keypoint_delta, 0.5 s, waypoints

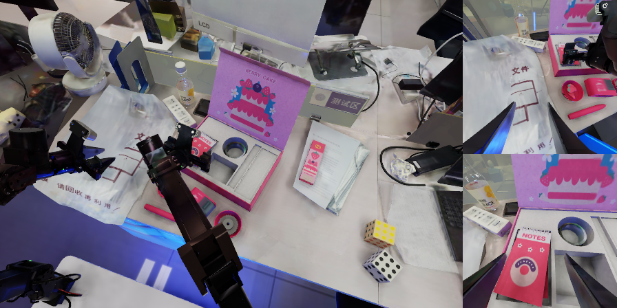R -116 656 428, 40 53 75, 88 -1 -47, 87. L -364 585 357, 47 64 60, 79 0 -61, 47. Camera 756, 0 85 52, 100 0 0

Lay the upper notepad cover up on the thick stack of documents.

R495501507508493506511494493 L500500500504500497497500503
